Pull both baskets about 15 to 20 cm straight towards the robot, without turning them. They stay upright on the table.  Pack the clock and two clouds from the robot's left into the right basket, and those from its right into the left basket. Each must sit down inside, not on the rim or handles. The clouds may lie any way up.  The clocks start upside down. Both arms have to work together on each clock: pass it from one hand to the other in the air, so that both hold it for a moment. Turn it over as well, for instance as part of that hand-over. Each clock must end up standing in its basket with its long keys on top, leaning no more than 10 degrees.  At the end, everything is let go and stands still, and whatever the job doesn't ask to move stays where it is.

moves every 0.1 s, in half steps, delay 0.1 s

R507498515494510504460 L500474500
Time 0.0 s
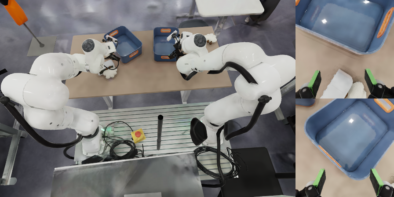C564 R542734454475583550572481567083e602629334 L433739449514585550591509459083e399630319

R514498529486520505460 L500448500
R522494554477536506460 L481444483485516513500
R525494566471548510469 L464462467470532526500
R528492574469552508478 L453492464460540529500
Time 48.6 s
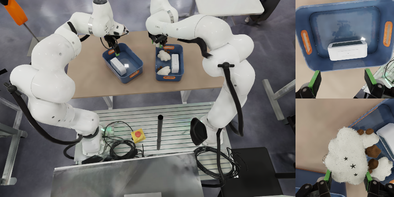C564 R508726462500600501580500439056e578639366 L437717441500600500558500419083e403630328

R369506484498492500490 L369490510
R371506486498492500490 L377492509
R369506484498492500490 L383492507
R369506484498492500490 L417494506
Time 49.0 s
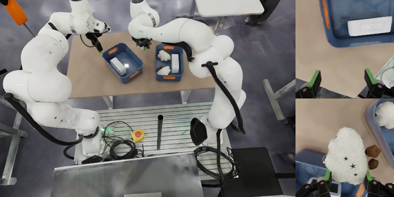C564 R481728458500600501583500445056e564648372 L410715444500600500558500419083e399630326

R369506484498492500490 L444494504
R377506487504492504490 L478498500
R382504489507492511490 L490502499
R416502492509494513490
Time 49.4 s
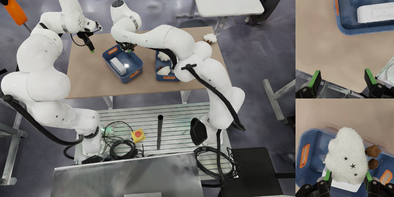C564 R454729454497600502587503450056e550663378 L400714445500600500558500419083e398630326

R442504496507496511490
R478504502504498506490
R494504502
hold
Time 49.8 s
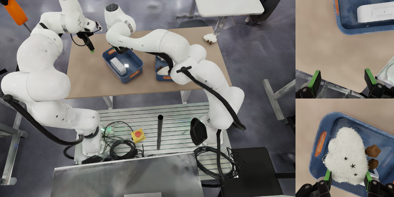C564 R444729453491599507587511453056e546668377 L400714445500600500558500418083e398630326

hold
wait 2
R500520498498500498490 L468500498
R500538498496500496490 L434500495
R498576500494500494490 L418500494
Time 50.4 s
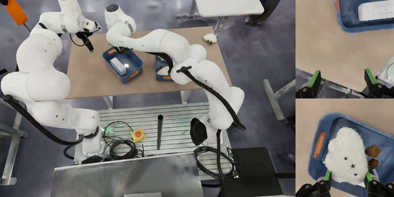C564 R444731453492600506587510452056e546668378 L396714445500600500558500419083e398630326

R498600502494500494490 L432498493
R498600504496500496490 L470498496
R498584502496500496490 L492500497
R498552500
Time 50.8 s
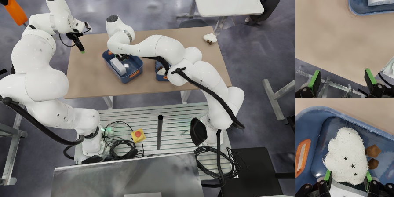C564 R445751453497600503588504452056e543675380 L385714444500600500558500419083e397630325

R498536500
R498516500500500500517
R500504500500500500517
R498496500500500500517
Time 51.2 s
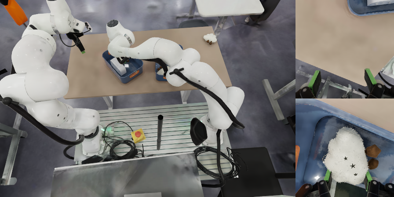C564 R445757453498600502588503452059e542678381 L385714444500600500558500418083e397630325

R500498500498500500512
R500474500500500500500
R498448500502500502500
R500402498504500506500
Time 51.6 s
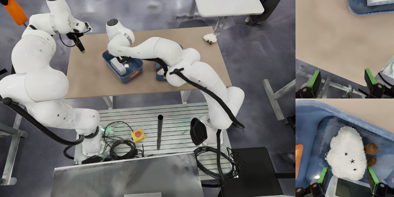C564 R444754453497600502588504452073e543677380 L385714444500600500558500418083e397630325

R504378498506500506500
R532376506502506504510
R555392514498512498510
R598446531493520491507
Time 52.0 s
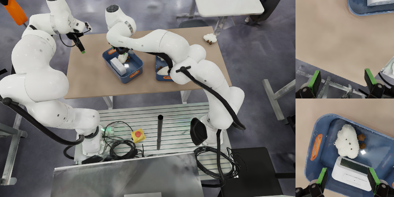C564 R447730454494600505586508450079e547667378 L385714444500600500558500419083e397630325

R624488535487526487500
R636518538491528491500
R631512540498528498500
R630504532502528500500
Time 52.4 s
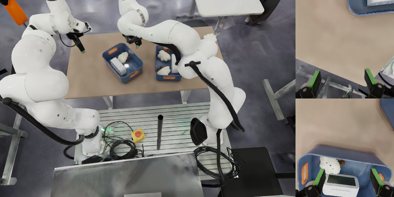C564 R473726463501600499575499434083e557658379 L385714444500600500558500419083e397630325

R632508532500528500500
R632514538500528502500
R631512540500528502500
R630506536500528502500
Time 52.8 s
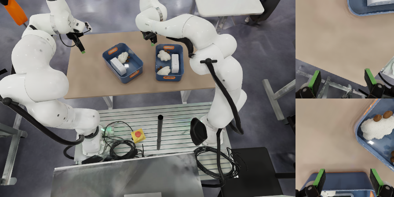C564 R501728471501600500560499420083e570646374 L385714444500600500558500419083e397630325

R628506536500528500500
R630510538500528500500
R632510538500528500500
R630506538500528500500
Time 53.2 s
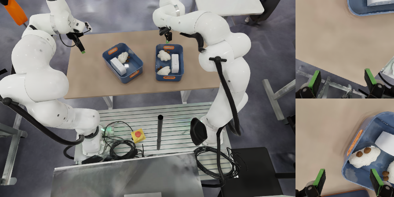C564 R529729479501600499541499409083e579641373 L385714444500600500558500419083e397630325

R628506538500528502500
R627508540502528502500
R629508540502528500500
R630508538500528500500
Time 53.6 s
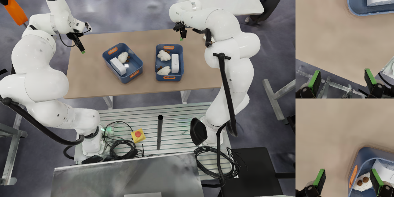C564 R557731487500600500521500402083e586639374 L385714444500600500558500419083e397630325

R625506540500528500500
R629508544500528500500
R627508546500528500500
R627508544498528502500
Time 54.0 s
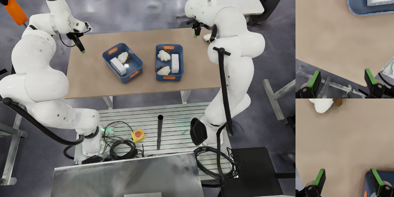C564 R585732495501600500500500400083e591641378 L385714444500600500558500419083e397630325

R627508542498528502500
R623506541500526500500
R615506541500524500500
R582504530500518500500
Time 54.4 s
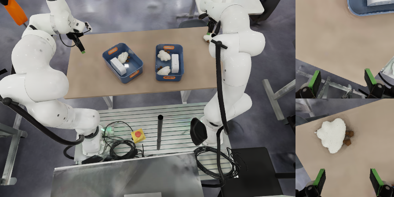C564 R612734503500600500480500402083e595645386 L385714444500600500558500419083e397630325

R558502522498512500500
R519500511
R504498504
hold
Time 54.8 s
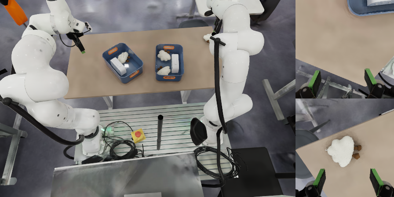C564 R622734507500600500472500404083e598649391 L385714444500600500558500419083e397630325

hold
hold
R528508502
R558518504
R556560506
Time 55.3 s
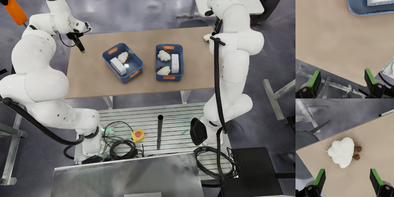C564 R625735507501600499472499404083e598650392 L385714444500600500558500419083e397630325

R528594506
R498610506
R496602504
R502566502
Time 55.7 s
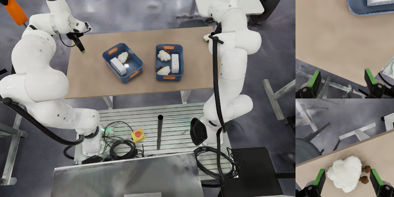C564 R631754507501600499472499404083e599655397 L385714444500600500558500419083e397630325

R502542502
R500514504502500502460
R498502502502500502460
R500498500500500500460
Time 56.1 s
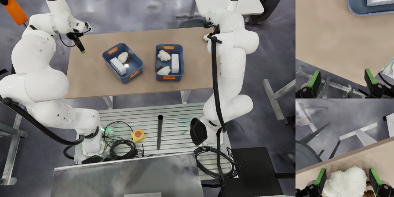C564 R631762508500600500472500404075e599657399 L385714444500600500558500419083e397630325

R498498500500500500460
R498474500500500500460
R500450500500500500460
R500400498500500500460
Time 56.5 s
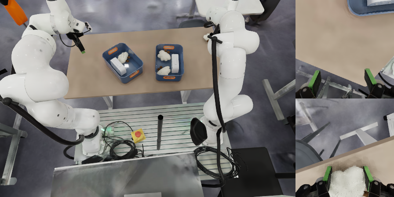C564 R631759508500600500472500404059e599656398 L385714444500600500558500419083e397630325

R500374496498500500460
R500362496
R500368498
R502406500
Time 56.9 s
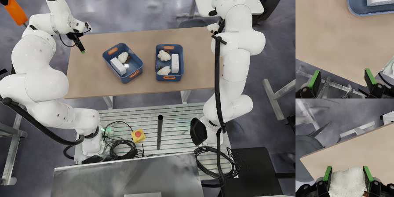C564 R631733508499600500472500404059e601650393 L385714444500600500558500419083e397630325

R502436500
R504476500
R502494502
hold
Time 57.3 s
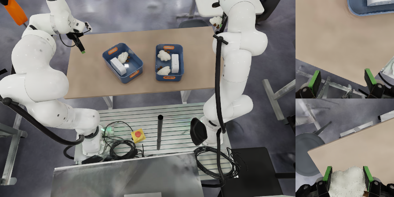C564 R631722507499600500472499404059e602649392 L385714444500600500558500419083e397630325

hold
hold
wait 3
R475500488500496498490
R448502478500492500490
